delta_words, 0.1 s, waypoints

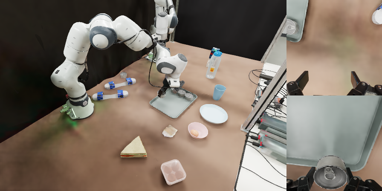R 142 717 895, -27 94 21, -58 2 -81, 64. L 149 585 1211, 3 100 3, -89 2 46, 87. Camera 801, 0 64 77, 100 0 0

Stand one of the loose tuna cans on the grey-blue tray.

R right 20 down 5 near 18 tipnear 1 ccw 1 tipleft 1 close 40 L left 39 down 23 near 7 cw 7 tipleft 1
